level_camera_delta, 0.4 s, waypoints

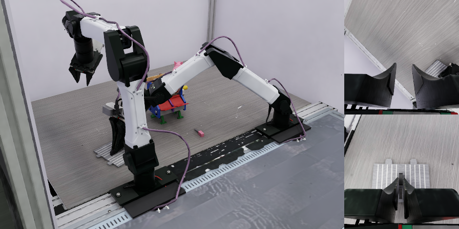R -192 719 1007, -59 48 -65, -75 0 67, 8. L -310 535 1159, -13 85 51, 95 25 -17, 35. Camera 745, 0 50 86, 100 0 0

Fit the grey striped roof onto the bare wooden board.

R505460503501501498492 L527499509501495482501
